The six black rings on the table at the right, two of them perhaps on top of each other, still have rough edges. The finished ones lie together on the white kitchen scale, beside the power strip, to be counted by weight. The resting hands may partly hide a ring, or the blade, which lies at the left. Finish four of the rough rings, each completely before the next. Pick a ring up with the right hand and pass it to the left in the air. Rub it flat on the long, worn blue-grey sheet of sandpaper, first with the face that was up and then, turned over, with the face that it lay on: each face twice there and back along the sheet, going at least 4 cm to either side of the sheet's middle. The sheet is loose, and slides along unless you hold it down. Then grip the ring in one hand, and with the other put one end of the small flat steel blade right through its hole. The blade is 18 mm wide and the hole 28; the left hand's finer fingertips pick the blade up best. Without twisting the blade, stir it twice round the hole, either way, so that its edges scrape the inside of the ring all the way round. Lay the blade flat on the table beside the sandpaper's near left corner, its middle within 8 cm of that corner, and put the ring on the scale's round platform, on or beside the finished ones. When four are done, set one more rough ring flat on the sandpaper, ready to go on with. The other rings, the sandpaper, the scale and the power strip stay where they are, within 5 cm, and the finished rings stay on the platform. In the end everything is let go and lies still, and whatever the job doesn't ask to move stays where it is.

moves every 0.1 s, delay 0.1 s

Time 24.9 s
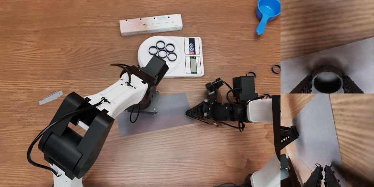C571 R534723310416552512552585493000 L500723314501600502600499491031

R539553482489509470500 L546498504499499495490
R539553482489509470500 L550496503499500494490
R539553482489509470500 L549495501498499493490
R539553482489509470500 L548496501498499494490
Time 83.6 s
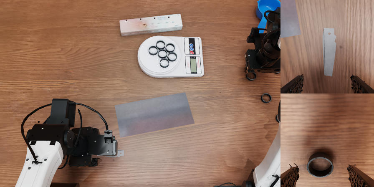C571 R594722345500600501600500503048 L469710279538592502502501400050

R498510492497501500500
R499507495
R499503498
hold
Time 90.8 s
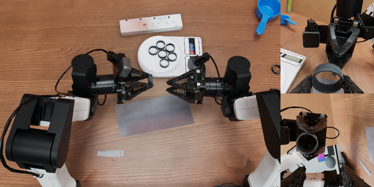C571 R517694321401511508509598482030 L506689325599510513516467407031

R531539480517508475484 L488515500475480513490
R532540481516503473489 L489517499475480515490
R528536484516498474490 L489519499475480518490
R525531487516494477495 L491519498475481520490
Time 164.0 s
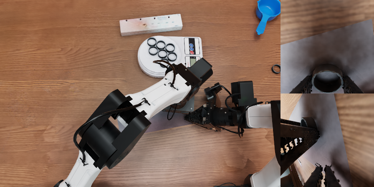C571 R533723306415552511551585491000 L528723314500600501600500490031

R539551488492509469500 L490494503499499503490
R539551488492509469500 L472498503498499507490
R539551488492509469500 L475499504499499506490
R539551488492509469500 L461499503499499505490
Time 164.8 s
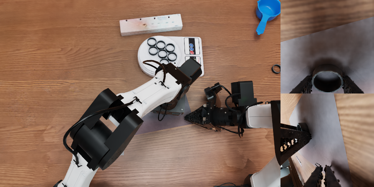C571 R533723306415552511551585491000 L516723313499600497600501491031

R539552488492509469500 L446499504501500506490
R539551488492509469500 L445498505501500506490
R539552488492509469500 L444499505502501505490
R539552488492509469500 L446499504502501505490
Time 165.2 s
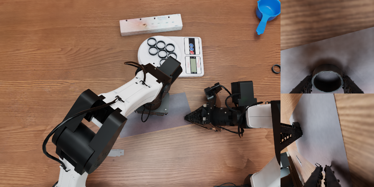C571 R533723306415552511551585491000 L505723312499600497600501492031

R539551488491509469500 L444496504502501506490
R539552488491509469500 L430496506502501505490
R539551489492509469500 L428495503501501506490
R539551489492509469500 L473492506503502501490
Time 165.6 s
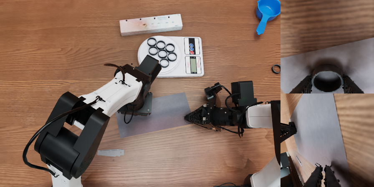C571 R533723306415552511551585491000 L489723312498600496600502494031

R539551488492509469500 L509492506505503496490
R539551488492509469500 L529491507505502491490
R539551488491509469500 L529491506505501491490
R539552488491509469500 L539490507504501491490
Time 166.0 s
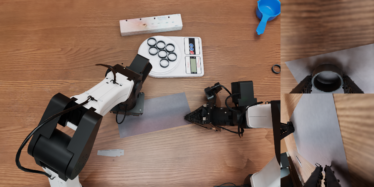C571 R533723306415552511551585491000 L488723312495600497600505492031

R539551489492509469500 L549489507503501489490
R539551489492509469500 L559488508502501488490
R539551488492509469500 L552489510502499491490
R539551488492509469500 L546491512502497494490
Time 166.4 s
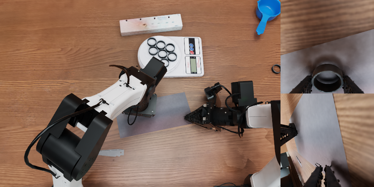C571 R533723306415552511551585491000 L499723312500600499599500489031

R539551488491509470500 L544493510502497495490
R539551488491509470500 L543494509502497495490
R539551488492509469500 L543493509502497495490
R539551488492509469500 L546493509501498495490
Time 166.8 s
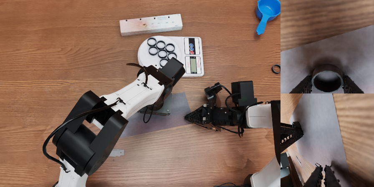C571 R533723306415552511551585491000 L511723313500600500600500490031

R539551488492509469500 L547494508501498495490
R539551488491509469500 L549495508501499494490
R539552488491509469500 L550494506501499493490
R539551488492509469500 L547493505500499493490
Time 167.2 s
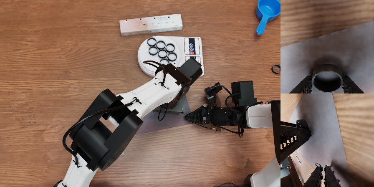C571 R533723306415552511551585491000 L521723314498600500600502491031

R539551488492509469500 L544493504500499493490
R539551488492509469500 L517495502499499498490
R539552488491509469500 L493496501498499503490
R539551488491509469500 L476498502498499506490
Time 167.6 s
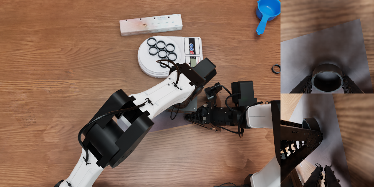C571 R533723306415552511551585491000 L527723314499600500600501491031

R539551488492509469500 L476498501498499506490
R539551489492509469500 L466499503499499504490
R539551488492509469500 L451499502499499504490
R539551488491509469500 L440499502499500504490
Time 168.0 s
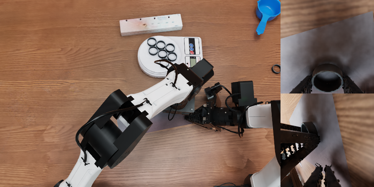C571 R533723306415552511551585491000 L524723313498600498600502491031

R539551488491509469500 L447497506500500505490
R539551488492509469500 L438497503500500505490
R539551489492509469500 L443498506501501505490
R539552488492509469500 L442500504502501505490
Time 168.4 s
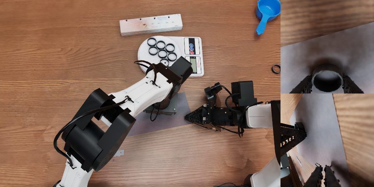C571 R533723306415552511551585491000 L509723312498600496600502492031

R539551488492509469500 L451500505502501505490
R539551487491509469500 L452499506502500506490
R539551487491509469500 L448499504502500505490
R539551488492509469500 L454497505502500506490
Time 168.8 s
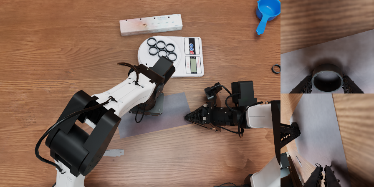C571 R533723307415552512551585491000 L499723312499600497600500492031

R539551488492509469500 L462497504502501506490
R539551488492509469500 L467497505502501506490
R539552487491509469500 L470496505502500506490
R539552487491509469500 L472496505502500505490
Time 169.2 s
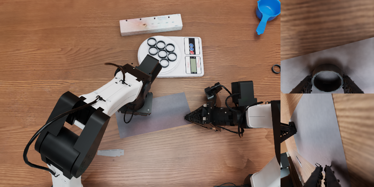C571 R533723307415552512551585491000 L493723312498600496600501490031

R539551488491509469500 L473496505502499505490
R539551488492509469500 L474496505502499505490
R539551488492509469500 L475496504503499505490
R539551488492509469500 L476497504503499504490
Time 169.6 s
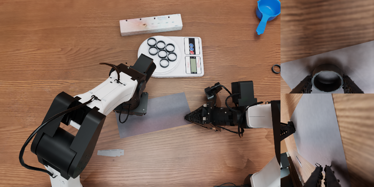C571 R533723307415552512551585491000 L490723312498600496599502490031

R539552487491509469500 L479497505503499504490
R539552487491509469500 L482496505502499504490
R539551488491509469500 L484496505502499505490
R539551488491509469500 L484496505502499504490
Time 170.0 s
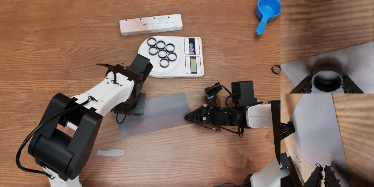C571 R533723307415552512551585491000 L489723312498600496599502490031

R539551488492509469500 L500500500500500500490
R539551488492509469500
R539551488492509469500
R539552488491509469500
R539551488491509469500
R539551488492509469500
R539551488492509469500
R539551488492509469500
R539552487491509469500
R539552487491509469500
R539551488491509469500
R539551488491509469500
R539551488492509469500 L500491500501499500490
R539551488492509469500 L500482500502499499490
R537548489492508471500 L502472503505499493490
R535546489492508473500 L509462510510499484490
R528537491494506478500 L516459515514501473490
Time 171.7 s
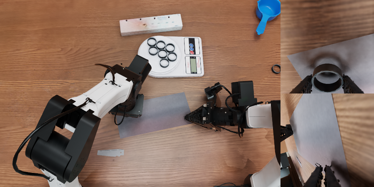C571 R533723307415552512551585491000 L486719311498600497600502491031

R522528492496505482500 L522463515516504466490
R514516494498503489500 L525468512517508462490
R505505496499501496500 L527469508517512462490
R502495497500500498500 L528467506518516462490
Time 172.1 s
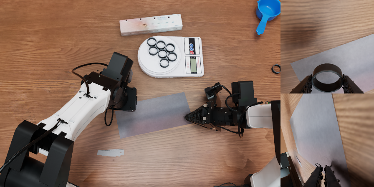C571 R533723307415552512551585491000 L488713316524596515597477489031

R499484497501499500500 L529465506520518463490
R500474499 L529463506522520464490
R499463504504500501500 L529462504524522465490
R496459512508502505514 L528461503526524467490
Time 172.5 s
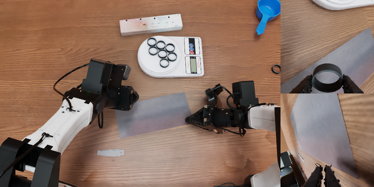C571 R533720304416553509552584487000 L493708321556577530583452471031

R492460517509505510508 L527461501527525469490
R487460519506507517515 L526461500528526472490
R483460515501507523510 L524466497527527475490
R479459511494502528521 L521471494526527478490
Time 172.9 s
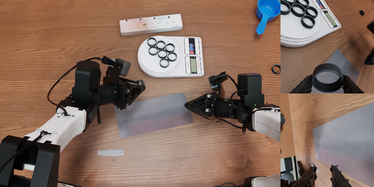C571 R531706316412539525541591504018 L500697326582543538557448436031

R477459508488496531515 L520472494527528480490
R475463506482487529522 L518473493528528483490
R475468504476481525516 L517475493529528485490
R476468507478479517518 L516474495530528488490
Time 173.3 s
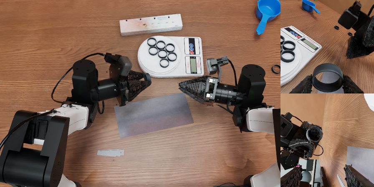C571 R525692324403512523515598515044 L504692328593520531536462415031

R478471508478479510511 L515473497530527490490
R480481502482484505508 L512473499528524493490
R480489500485488502500 L509477498523521495490
R479497497487493500500 L507483496517516497490
